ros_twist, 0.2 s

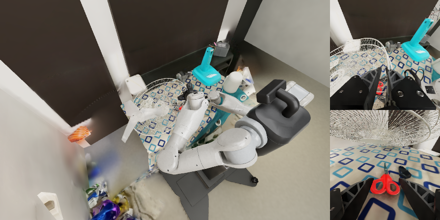R 443 48 25, 50 74 -44, 83 -56 0, 60. L 434 44 221, 67 -43 -61, -44 -89 13, 11. Camera 15 542 996, 43 -33 -84, -61 -79 0

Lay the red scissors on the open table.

right_twist: {linear: {x: -0.005, y: -0.052, z: 0.026}, angular: {x: 0.01, y: -0.01, z: -0.06}}
right_gripper: {position: 0.019}
left_twist: {linear: {x: 0.000, y: 0.000, z: 0.000}, angular: {x: 0.00, y: 0.00, z: 0.00}}
left_gripper: {position: 0.000}
